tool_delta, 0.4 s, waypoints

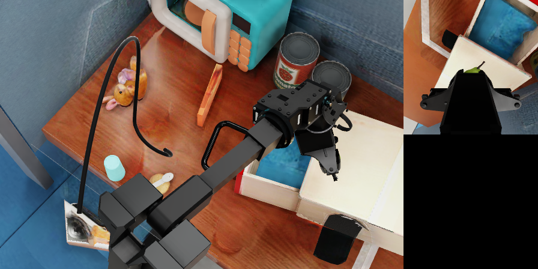R 183 739 295, 29 95 -13, -10 17 98, 19. Camera 915, 0 91 41, 100 0 0

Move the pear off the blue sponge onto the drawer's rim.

R482509529498499494493
